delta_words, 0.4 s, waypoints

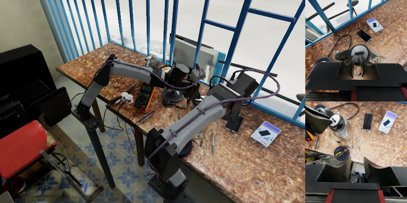R 284 563 496, 30 73 62, 89 1 -45, 43. L 235 638 704, 90 38 20, 21 0 -98, 18. Camera 853, 0 70 72, 100 0 0

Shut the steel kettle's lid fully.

R right 0 open 1 L right 4 down 28 near 9 tipleft 1 close 1
